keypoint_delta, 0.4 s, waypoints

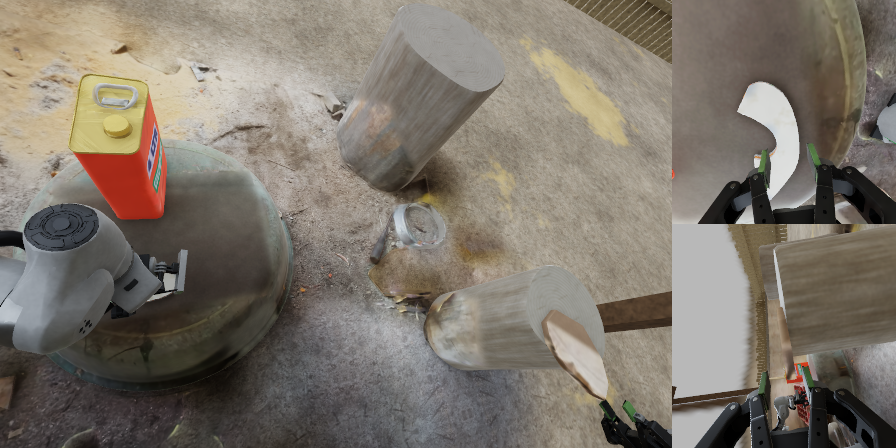R 895 582 -72, -49 0 87, -1 100 -1, 44. L -202 757 157, 0 100 0, 20 0 -98, 50. Camera 1028, 29 85 44, 95 -32 0

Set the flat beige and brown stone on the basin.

R469509552500498498499489501 L500500500499500505501500496
